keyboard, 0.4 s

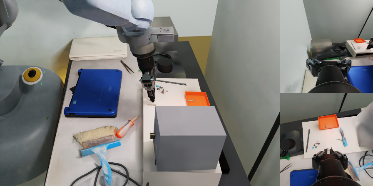R 41 573 660, 17 99 -2, -13 0 -99, 13. L -89 489 1039, 81 58 -7, -9 0 -100, 103. Camera 656, 0 64 77, 100 0 0

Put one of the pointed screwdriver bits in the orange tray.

R> f3 w1 x13
